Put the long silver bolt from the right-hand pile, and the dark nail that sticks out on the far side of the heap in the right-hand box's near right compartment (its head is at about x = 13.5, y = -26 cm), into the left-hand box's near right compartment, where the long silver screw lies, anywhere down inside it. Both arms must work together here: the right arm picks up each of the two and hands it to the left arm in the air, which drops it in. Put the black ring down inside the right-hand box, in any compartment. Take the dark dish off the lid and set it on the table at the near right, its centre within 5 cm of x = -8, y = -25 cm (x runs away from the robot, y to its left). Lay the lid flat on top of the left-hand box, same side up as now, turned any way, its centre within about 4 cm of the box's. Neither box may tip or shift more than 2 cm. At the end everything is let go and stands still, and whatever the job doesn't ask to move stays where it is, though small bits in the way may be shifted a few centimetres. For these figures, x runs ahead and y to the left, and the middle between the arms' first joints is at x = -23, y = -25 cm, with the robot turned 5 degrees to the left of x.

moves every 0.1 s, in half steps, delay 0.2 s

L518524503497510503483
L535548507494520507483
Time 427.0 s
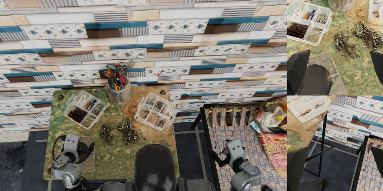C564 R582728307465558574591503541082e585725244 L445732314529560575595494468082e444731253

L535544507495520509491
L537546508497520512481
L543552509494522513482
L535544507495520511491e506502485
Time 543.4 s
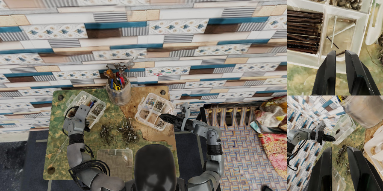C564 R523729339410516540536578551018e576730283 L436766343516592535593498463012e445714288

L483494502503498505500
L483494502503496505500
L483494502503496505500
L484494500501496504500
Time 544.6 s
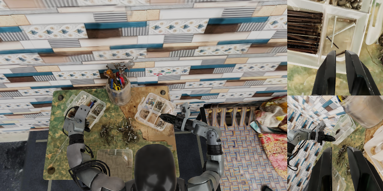C564 R523729339410516540536578551018e576730283 L436767343516592535593498463012e445714288

L481494501501496504500
L481494501501496504500
L485494502
L485494502503496505500
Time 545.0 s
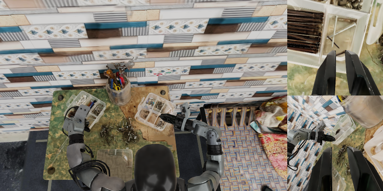C564 R523729339410516540536578551018e576730283 L436766343516592535593498463012e445714288

L486494505503496505500
L490456497504500501500
L494418492504502499500
L521438475511512489500
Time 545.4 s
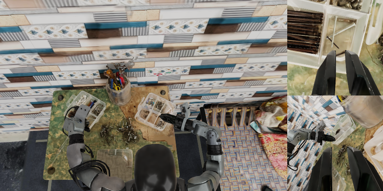C564 R523729339410516540536578551018e576730283 L436766343516592535593498463012e444714287

L544480460516520479500
L536496472515516483500
L538488490523518483500
L537498479524518481500
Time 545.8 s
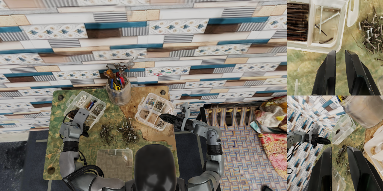C564 R523729339410516540536578551018e576730283 L441761334528589535589490455012e438713277

L524500480518514486500
L529490485523516485500
L530496475523520485500
L521500475518516488500
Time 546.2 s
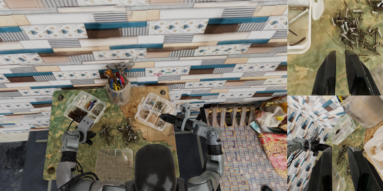C564 R523729339410516540536578551018e576730283 L448764329542583538582484445012e436715269

L523488477522520489500
L524492463521524491500
L520496466516522494500
L518488470520524495500e501506465
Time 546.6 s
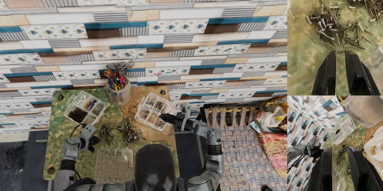C564 R523729339410516540536578551018e576730283 L454766321553576537573480435012e436715262

L520492458518528496500e503506459
L511498459515522500500
L512490462518526503500
L514494448516530502500
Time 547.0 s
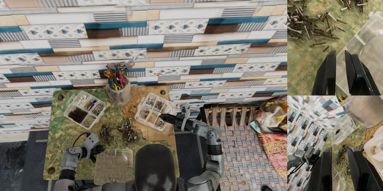C564 R523729339410516540536578551018e576730283 L460767310565569531559480422012e436716254

L510494455514526504500
L510492455515526504505
L513494443515530506505
L509494453511526505500
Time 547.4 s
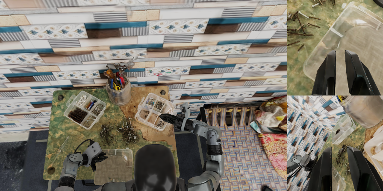C564 R523729339410516540536578551018e576730283 L463766302570567525547484413013e436715249

L511492453513528506500
L512494441513530506500
L508498446511526505500
L509496453513526506500
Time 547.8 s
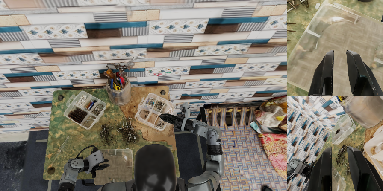C564 R523729339410516540536578551018e576730283 L467765291573566517531489406016e436713244

L509498451511526505500
L509500444509526505500
L503500468507516504500e510500480
L501502473505514505505e509502482
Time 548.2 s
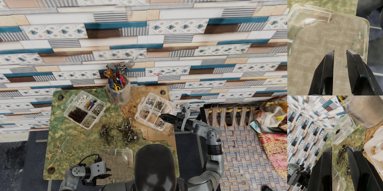C564 R523729339410516540536578551018e576730283 L470765281575565508515495401016e437711239

L501502473505512505505
L500502469505512505500
L499502473503510505500
L497502479503508505500
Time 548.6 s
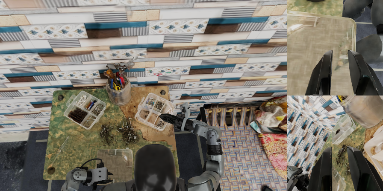C564 R523729339410516540536578551018e576730283 L471764276575566503506498400020e439711236

L496502482501508504500
L496504482501506504500
L496504482501506504500
L497504481
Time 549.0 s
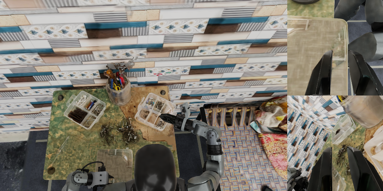C564 R523729339410516540536578551018e576730283 L472764273575566500500500400020e439710235

L496502484501504502500
L495502488
L494504492
L493506494
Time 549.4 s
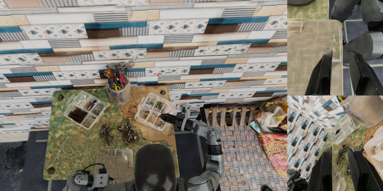C564 R523729339410516540536578551018e576730283 L473764271575566498496502400020e440710234

L491506494
L491504495
L493504496
L493504496
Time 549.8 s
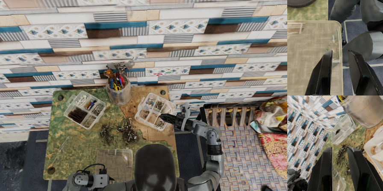C564 R523729339410516540536578551018e576730283 L473764271575566498496502400020e440710234

L493504496
L493504496
L493504496
L493504496
L493504496
L495504497
L495504497
L497502497
hold
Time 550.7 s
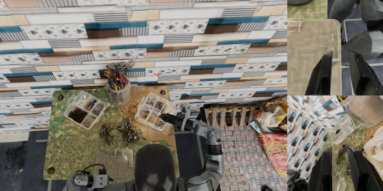C564 R523729339410516540536578551018e576730283 L472764271575567498496501400020e440710234

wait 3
L498508499
L496514499
L496518499
L497518497
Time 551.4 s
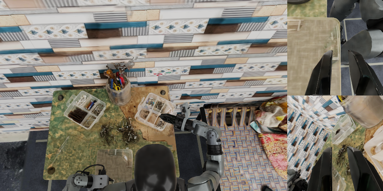C564 R523729339410516540536578551018e576730283 L472765270574567498497501400020e440710234

L497518497
L497518497498498499500
L499518496
L501516496
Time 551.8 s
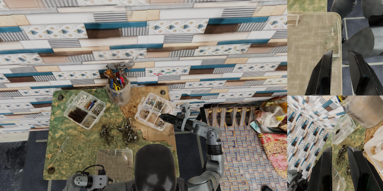C564 R523729339410516540536578551018e576730283 L471768271574567499497501400020e440713234

L501512498
L501512498
L500512500
L500510500
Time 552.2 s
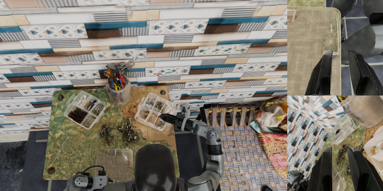C564 R523729339410516540536578551018e576730283 L471770270574567499498501400020e441714235

L501510498
L501510498
L502506499
hold
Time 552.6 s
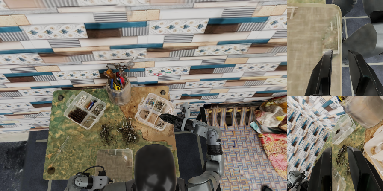C564 R523729339410516540536578551018e576730283 L471772270574567499498501400020e441716235

L502502499500500500480
L502500499500500500480
L502500499500500500492
hold
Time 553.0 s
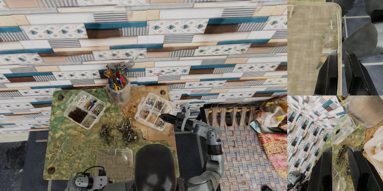C564 R523729339410516540536578551018e576730283 L471773270574567499498501400006e441716235

hold
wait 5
L500472500
L500444500
L498424514501498498499
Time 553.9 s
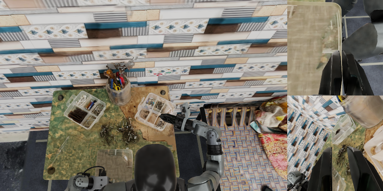C564 R523729339410516540536578551018e576730283 L471772270574567499498500400003e441715235

L496420532504494499499
L488442559504484499499
L485464579504474499499
L484480574504474499499
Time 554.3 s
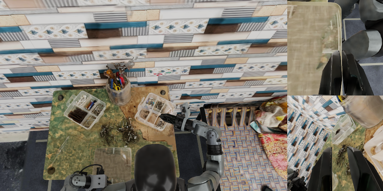C564 R523729339410516540536578551018e576730283 L470761271574568499500499400003e439707234

L481490571501472498499
L479494579501472498499
L477498577500470500499
L476500574498468499499
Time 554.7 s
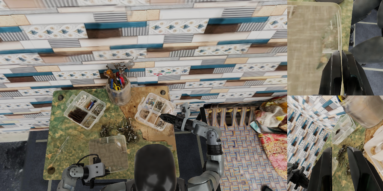C564 R523729339410516540536578551018e576730283 L468757286573567513517501401003e437706238

L475500578498468499499e493518533
L475498576498470499499e495520534
L474502574496470499499
L474502574496468499499
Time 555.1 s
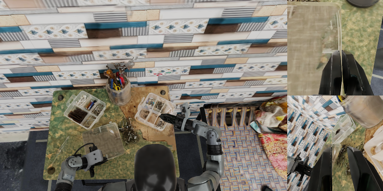C564 R523729339410516540536578551018e576730283 L464757299570567526534501406003e435709245

L474500574498470501499
L474502572498470501499
L473500578498468501499
L472500573498470501499
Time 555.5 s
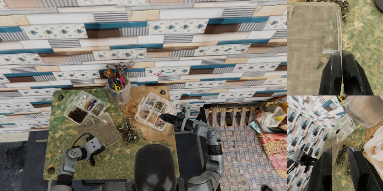C564 R523729339410516540536578551018e576730283 L462758311565567536548500412003e435712251

L470502573498470501499
L471500577498468499499
L473500571498470499499
L470500573498470501499
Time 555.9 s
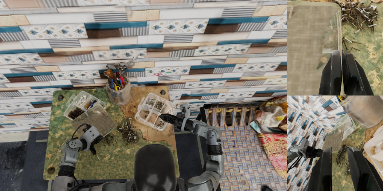C564 R523729339410516540536578551018e576730283 L458758324558567546562500422003e435715259

L469500577499468504499
L470498575499470504499
L468500566499472504499
L469498560499476504499
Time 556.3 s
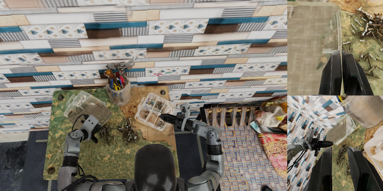C564 R523729339410516540536578551018e576730283 L455758338550567555575499434003e437718268

L473496553501478502499
L475494545501482502499
L479492538503484503499
L483488531503490503499
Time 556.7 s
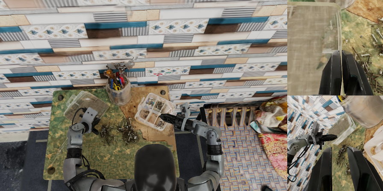C564 R523729339410516540536578551018e576730283 L452759347542568560583498444003e440720275

L490492522503494503499
L491496516503496503499
L494496515506498502499
L495494517508498502499
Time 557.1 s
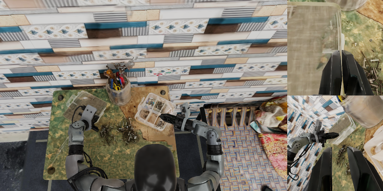C564 R523729339410516540536578551018e576730283 L450761350538570561586498449003e442721279

L495492517508498502499
L495494517506498502499
L494494515
L494492513
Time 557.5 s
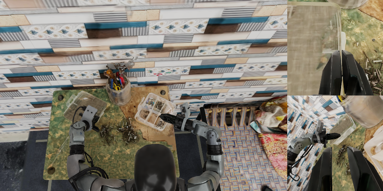C564 R523729339410516540536578551018e576730283 L450763351537569562587498450003e443722279

L495490511
L495488511
L495488511
L495488509
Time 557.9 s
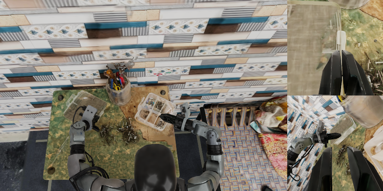C564 R523729339410516540536578551018e576730283 L450764352537569563587499450003e443722280

L495488509
L495488509
L495488509
L495488509
L495488509
L495488509
L495488509
L496488507
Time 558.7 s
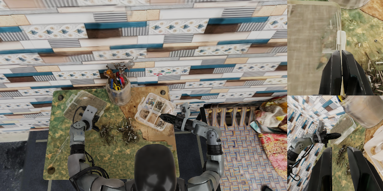C564 R523729339410516540536578551018e576730283 L450764352537569563587499450003e444722280

L501492504
L499492504
L501492504
L501492504
L501492504
L501492504
L501492504
L501492504
L499494502
L499496502
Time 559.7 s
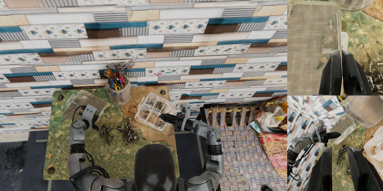C564 R523729339410516540536578551018e576730283 L450763352536569563587500451003e444722280

L499496502
L499496502
L499498502
L499502502
L499506502
L500508500
L502508501
L502510501
